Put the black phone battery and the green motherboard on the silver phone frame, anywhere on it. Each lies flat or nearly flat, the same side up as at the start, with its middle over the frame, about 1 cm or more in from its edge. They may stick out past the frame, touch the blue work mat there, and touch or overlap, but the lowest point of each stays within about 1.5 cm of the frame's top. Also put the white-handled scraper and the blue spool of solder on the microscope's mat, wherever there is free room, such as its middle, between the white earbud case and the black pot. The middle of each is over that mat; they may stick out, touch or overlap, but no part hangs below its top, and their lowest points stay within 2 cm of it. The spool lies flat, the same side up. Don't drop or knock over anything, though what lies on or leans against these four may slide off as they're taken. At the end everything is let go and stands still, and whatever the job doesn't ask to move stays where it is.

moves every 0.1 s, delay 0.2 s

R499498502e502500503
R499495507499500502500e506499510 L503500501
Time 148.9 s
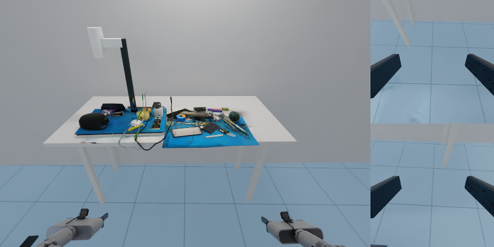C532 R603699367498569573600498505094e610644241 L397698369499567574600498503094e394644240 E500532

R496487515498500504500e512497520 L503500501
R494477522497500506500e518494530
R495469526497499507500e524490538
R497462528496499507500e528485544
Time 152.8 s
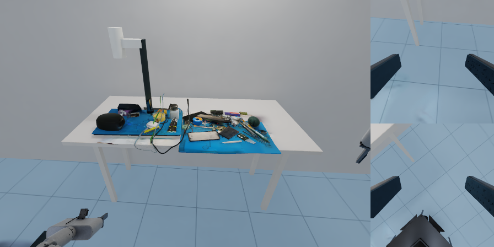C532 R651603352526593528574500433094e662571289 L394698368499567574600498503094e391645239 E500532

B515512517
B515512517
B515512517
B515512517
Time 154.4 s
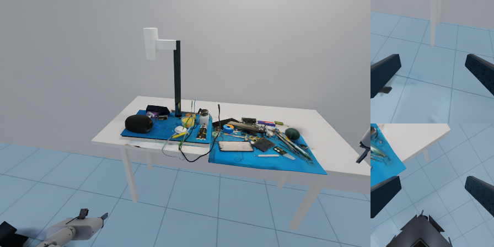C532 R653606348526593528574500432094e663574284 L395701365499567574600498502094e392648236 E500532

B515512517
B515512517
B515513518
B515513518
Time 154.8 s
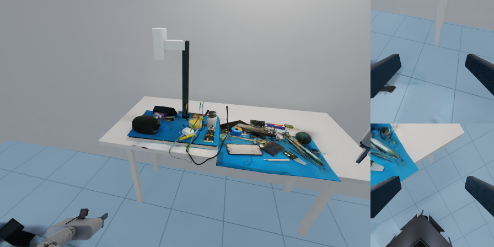C532 R652603352525593528574500433094e663571289 L394698366498567574600498504094e392645237 E500532

B515513518
B515512517
B515512517
B515512517
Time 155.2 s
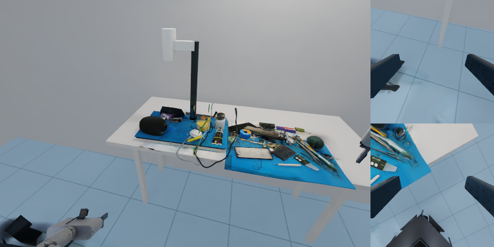C531 R649605355526593528574500432094e659573292 L391700372499567574600498503094e388647243 E500532

B515512517
B515512517
B515512517
B514512517
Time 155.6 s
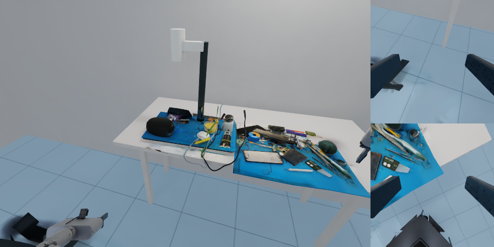C532 R649603352526593528573500432094e660571288 L392699369500567574600498502094e388646241 E500532

B514512517
B515512517
B515512517
B515512517
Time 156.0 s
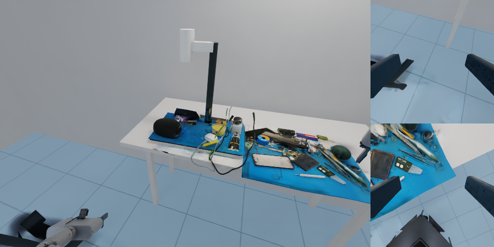C532 R653603351526593528574500433094e663571287 L395699366499567574600498503094e392646238 E500532

B515512517
B515512517
B515512517
B515512517
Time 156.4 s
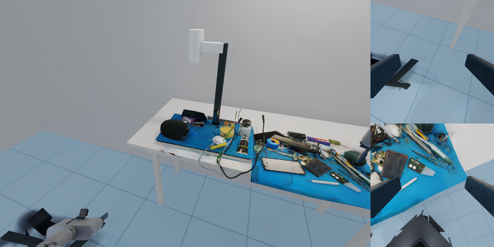C532 R649599353525593528574500433094e661567290 L391695367498567574600498504094e390642238 E500532

B515512517
B515512517
B515512517
B515512517
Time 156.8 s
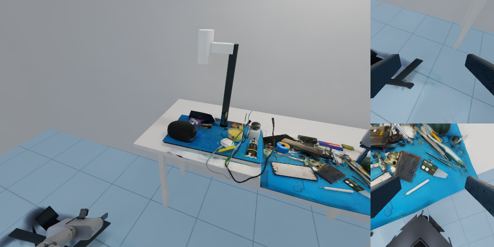C532 R655604354526593528574500432094e665572291 L397699371499567574600498503094e394646243 E500532

B515512517
B515512517
B515512517
B515512517
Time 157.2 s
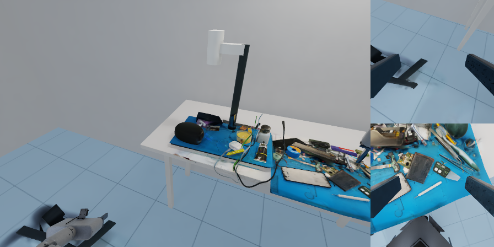C532 R652604351526593528574500432094e663572287 L395700367499567574600498503094e392646238 E500532

B515512517
B515512518
B515512518
B511509513
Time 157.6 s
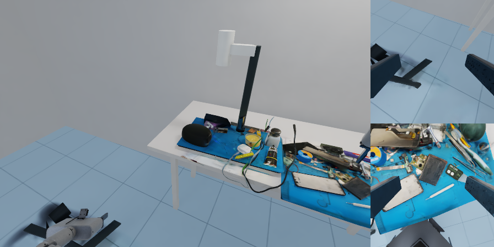C532 R652604353526593528574500432094e663572289 L395700370499567574600498503094e392646241 E500532

B507506508
hold
hold
hold
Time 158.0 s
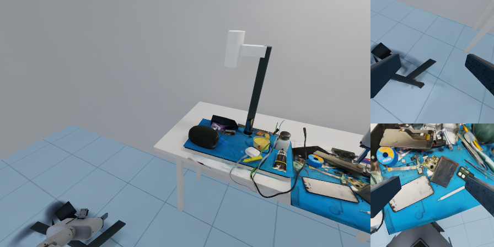C532 R654603348526593527573500431094e664571285 L397699368500567574600498501094e392645239 E500532

hold
E286531
E286531
E328513
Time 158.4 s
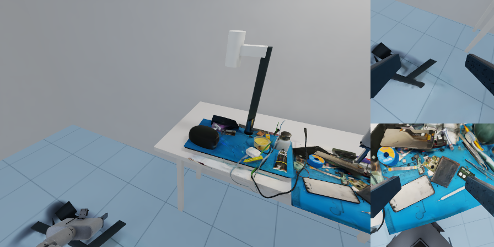C532 R654605351525593528574500433094e665573287 L397700365499567574600498503094e395647237 E489533

E398501
E469500
hold
hold
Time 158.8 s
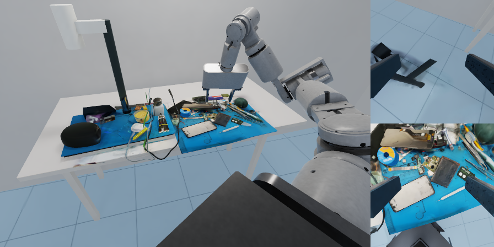C537 R537601426501593538600500499094e587569386 L335697266450567555573498569094e419643169 E457538

R501509503499504501500e502505499
R506531509498513503500e506517496
R515554514496522504500e513528493
R524566515496527504500e517532490
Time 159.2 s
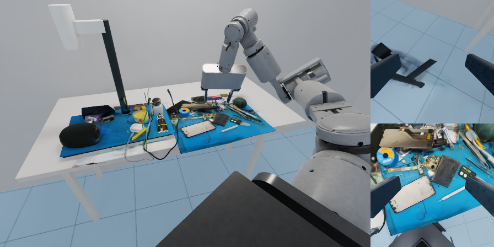C537 R537606428501593536600502491094e588573386 L334697265449567554572498569094e419643168 E457538

R527562512497525503500e517529489
R521542507498516501500e512519492
R510518502499506500500e505507497
R502503501
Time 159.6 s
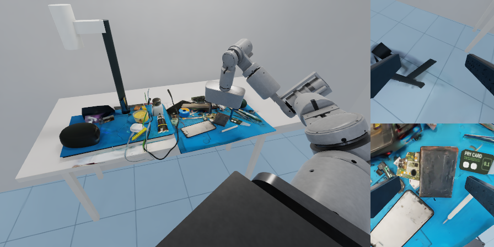C537 R546630433508595530591505458094e593582383 L335697265449567554572498569094e419643168 E457538

hold
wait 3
R500501500500499499494
R499503501501499499494
R499503502501498500492
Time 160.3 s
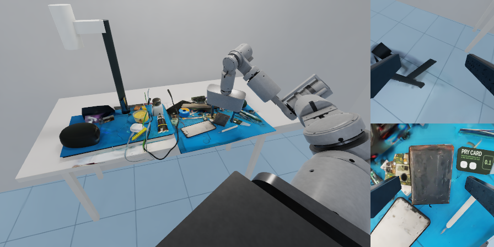C537 R547631433509595530590505457092e594584382 L335697265449567554572498569094e419643168 E457538

R499503502500498500494
R500503501500498500500
hold
R500502500
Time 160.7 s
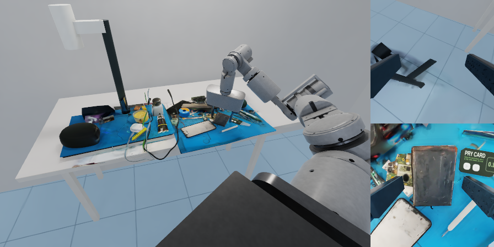C537 R546632434508595531591506460085e594584382 L335697265449567554572498569094e419643168 E457538

R500503500
R500503500
R500503500
R500503500
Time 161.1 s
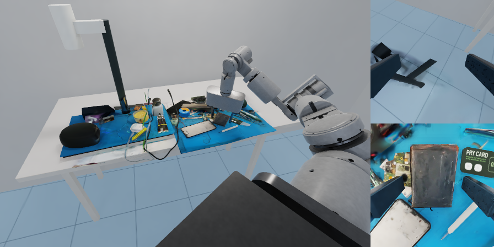C537 R546633434508595531591506460085e595584382 L335697265449567554572498569094e419643168 E457538

R500504500
R500504500
R500503500
hold
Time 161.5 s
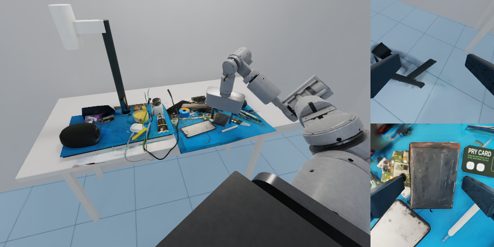C537 R546634434507595531592506460085e595585381 L335697265449567554572498569094e419643168 E457538

R500501500
R500502500
R500502500
R500500500
R500500500
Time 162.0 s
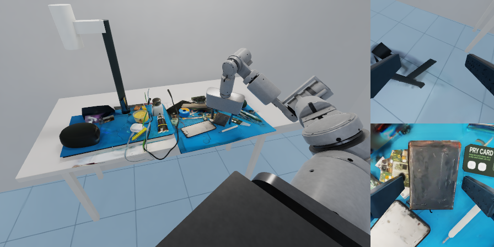C537 R546635434507595531592506460085e595585381 L335697265449567554572498569094e419643168 E457538

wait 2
R500499500500500500494
R500499500500500500494
R500499500500500500489
R500499500500500500489
R500500500500500500489
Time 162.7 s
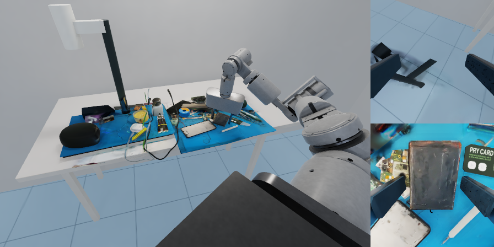C537 R546635434507595531592506460076e595585381 L335697265449567554572498569094e419643168 E457538

R500500500500500500489
R500500500500500500489
R500500500500500500494
R500500500500500500494
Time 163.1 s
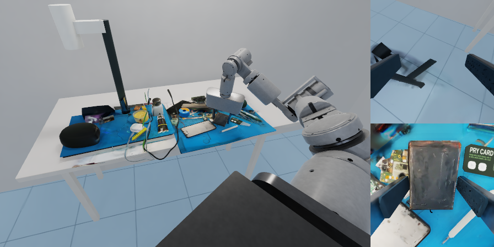C537 R546635434507595531592506460069e595585381 L335697265449567554572498569094e419643168 E457538

R500489500500500500494
R500478500500500500504
R487472493
R474471485
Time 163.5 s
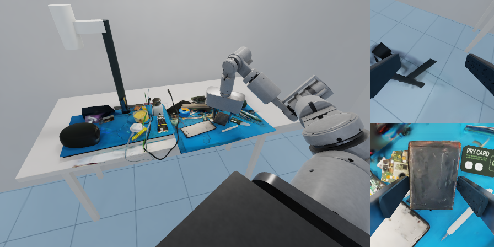C537 R546630434508595531592506460069e593584382 L335697265449567554572498569094e419643168 E457538

R480483489
R493495498
hold
hold
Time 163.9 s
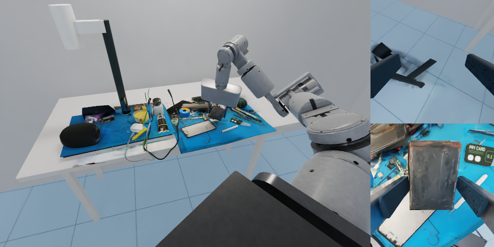C537 R539623430507595532592506461069e587582384 L334697265449567554572498569094e419643168 E457538

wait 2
R495501499500496500500e500499500
R482503495500486499500e499497501
R466506489501473498500e497495501
R454509482501464497500e497492502
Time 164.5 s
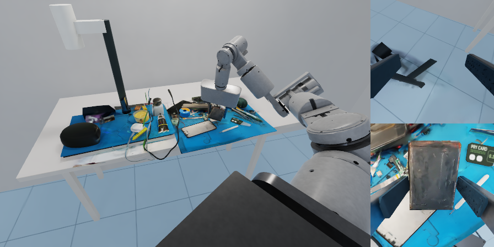C537 R537624430506595532595505468069e587581384 L335697265449567554572498569094e419643168 E457538

R450512473500460497500e496490502
R452512467500460498500e497490502
R459512465499464498500e498490502
R470511469499471498500e498491502
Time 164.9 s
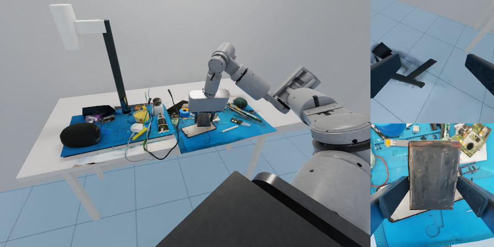C537 R517629419491595531597501525069e586578385 L335697265449567554572498569094e419643168 E457538

R483506480499483499500e499495501
R494502492500494500500e500498500
R498500498
R500500500
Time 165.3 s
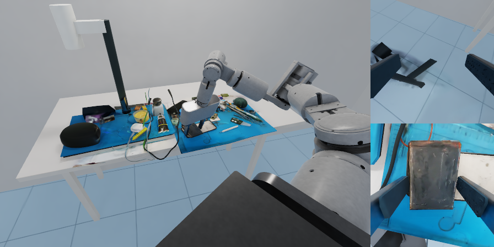C537 R508632410484595526586500551068e585576385 L335697265449567554572498569094e419643168 E457538

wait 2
R500502500
R500503500
R500503500
R500503500
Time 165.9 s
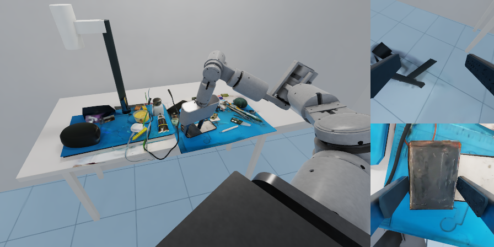C537 R508632410484595527586500552068e585576385 L335697265449567554572498569094e419643168 E457538

R500503500
R500502500
R500502500
hold
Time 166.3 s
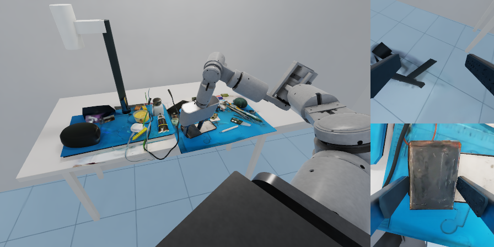C537 R508633410484595527586500552068e585576385 L335697265449567554572498569094e419643168 E457538

R500502500e502494501
R500502500e502494501
hold
R500500500
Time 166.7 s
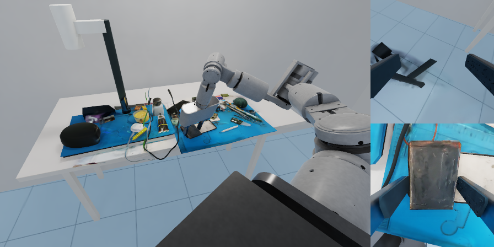C537 R508633410484595527585500552068e586575385 L335697265449567554572498569094e419643168 E457538

R500499500
R500498500
hold
R501500499500500500514
R501500499500500500508
R500490500
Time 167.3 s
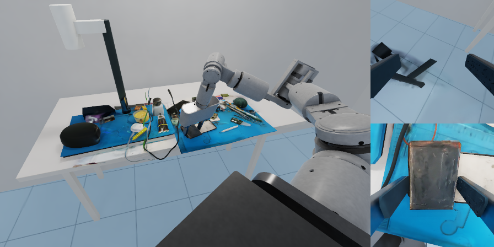C537 R508633410484595527585500552074e586574385 L335697265449567554572498569094e419643168 E457538

R500482500
R501476513500500500489
R502474525500500500494
R501484517500500501489
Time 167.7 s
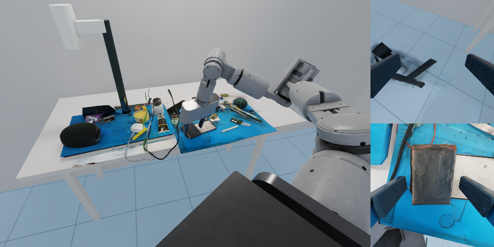C537 R508628412484595526585499552071e585572386 L335697265449567554572498569094e419643168 E457538

R500495504500500501489
R500500500500500500492
hold
hold
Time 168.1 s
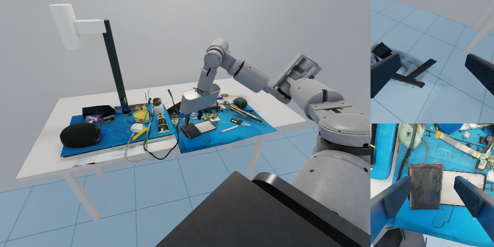C537 R509623416484595527586500552060e584570386 L335697265449567554572498569094e419643168 E457538

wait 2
R501499506500504500500e498501500
R506497522500514502500e494503501
R513496541499526503500e491505501
R523498551497536503500e486507501
